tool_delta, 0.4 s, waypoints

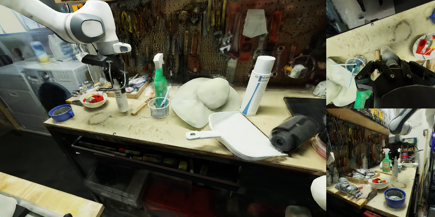R -227 298 632, -1 100 -3, -82 0 57, 52. Camera 434, -4 55 83, 100 7 0

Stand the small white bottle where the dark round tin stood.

R474513513500497499460
